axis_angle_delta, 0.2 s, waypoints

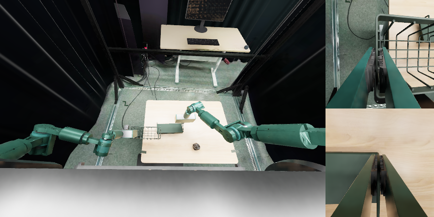R 430 -191 58, 8 -1 -100, 5 -100 2, 4. L 296 223 184, 34 -9 -94, -1 -100 9, 6. Base. Camera 60 1 987, 48 -2 -88, 1 -100 2

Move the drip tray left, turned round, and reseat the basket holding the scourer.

right position: 0.1 0.0 -0.6; rotation: 0.22 -0.03 -0.97 2.1; gripper: 0.0
left position: 0.0 0.0 -0.1; rotation: 0.78 0.23 0.58 0.2; gripper: 0.0
base: 0.0 0.0 0.0
